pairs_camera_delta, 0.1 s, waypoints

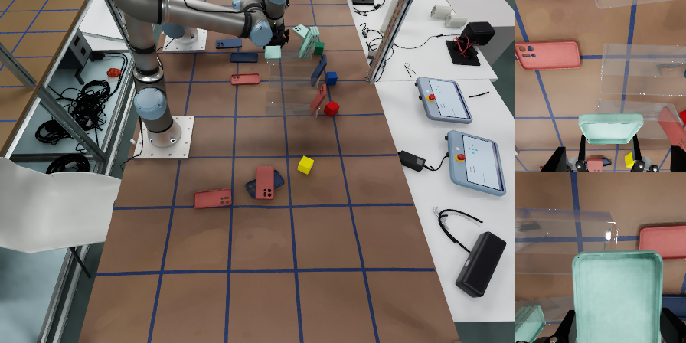R 71 -580 1245, 1 17 99, -100 2 1, 73. L 72 -700 1228, 2 90 43, 100 -2 -1, 88. Camera 1006, -1 -50 -87

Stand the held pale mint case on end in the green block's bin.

R: position x=+1 y=-3 z=+1 rotation rx=-0.4 ry=-0.1 rz=+0.2 grip=-23 | L: position x=+0 y=+0 z=+0 rotation rx=-0.1 ry=-0.2 rz=+0.5 grip=+1
